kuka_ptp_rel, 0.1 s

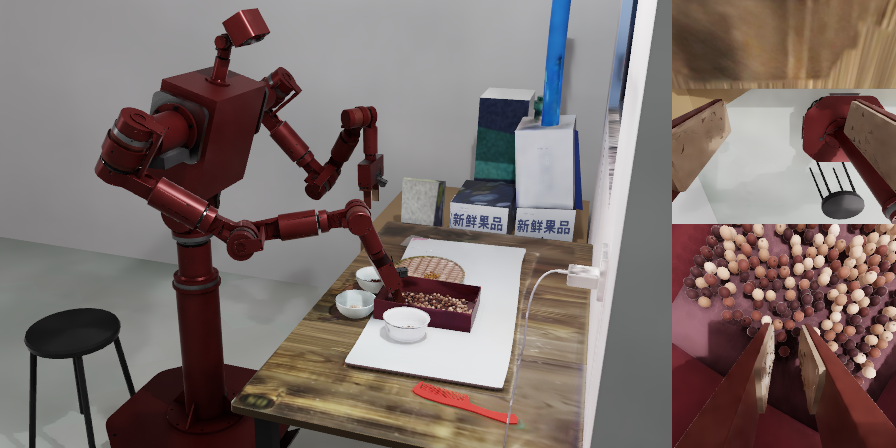R joints 164 -107 -108 -39 9 73 -7, 554 -29 33, 36 22 -91, 52 -86 1, 15. L joints 34 79 -68 -111 -33 139 -38, 339 414 146, 3 1 -100, -1 -100 -1, 74. Camera 974 -1676 863, -32 88 -34, 94 34 0

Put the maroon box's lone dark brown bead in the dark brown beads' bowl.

R: PTP_REL {A1 -0.11, A2 -0.01, A3 -0.04, A4 0.07, A5 -0.02, A6 -0.13, A7 0.01}
R: GRIP(14.6)
